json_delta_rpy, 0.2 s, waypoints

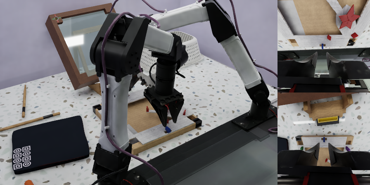R 360 20 79, 49 -1 -87, -4 -100 -2, 34. L 99 33 77, 7 0 -100, -4 -100 0, 34. Camera -515 570 654, 71 -49 -51, -57 -82 0

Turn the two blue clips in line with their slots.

{"right": {"position": {"x": 3.9, "y": 4.3, "z": -14.6}, "rotation": {"roll": 0.7, "pitch": -1.1, "yaw": 0.1}, "grip": 0.30}, "left": {"position": {"x": 1.4, "y": -5.3, "z": -16.1}, "rotation": {"roll": -1.3, "pitch": -0.6, "yaw": 0.0}, "grip": 0.31}}
